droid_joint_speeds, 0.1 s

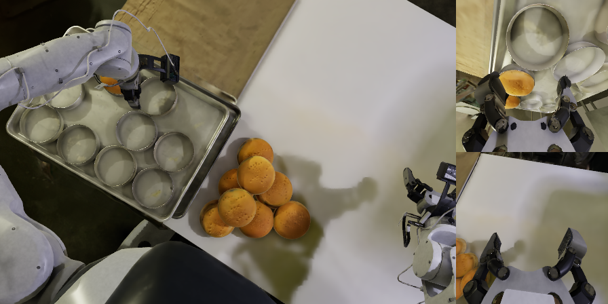R joints 23 -21 -44 -97 8 11 5, 553 -349 179, 78 21 -59, 24 -97 -2, 119. L joints -1 -24 17 -92 18 -29 -61, 388 388 100, 0 0 -100, -85 -53 0, 100. Camera 227 11 1155, 13 8 -99, 52 -85 0

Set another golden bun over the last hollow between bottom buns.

[0.00, 0.00, 0.00, 0.00, 0.00, 0.00, 0.00, 0.00, 0.00, 0.02, 0.01, 0.13, 0.02, -0.08, 0.03, 0.17]
